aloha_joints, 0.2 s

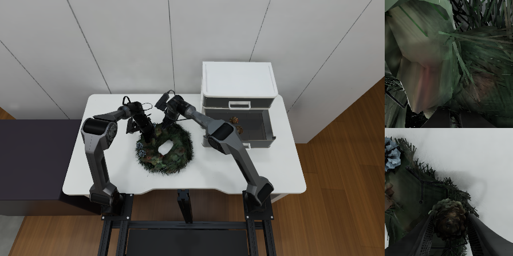R joints 42 137 -117 -2 59 -13, 393 70 97, 19 19 -96, 84 -54 6, 33. L joints -13 119 -72 -21 57 -100, 317 153 51, -23 -33 -92, 96 9 -27, 2. Camera -184 -22 1040, 49 -2 -87, -2 -100 1
[-0.235, 2.085, -1.252, -0.364, 0.987, -1.750, 0.02, 0.728, 2.384, -2.044, -0.042, 1.026, -0.223, 0.33]

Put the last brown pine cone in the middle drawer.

[-0.230, 2.129, -1.213, -0.331, 0.957, -1.746, 0.03, 0.734, 2.375, -2.110, -0.049, 1.096, -0.219, 0.00]
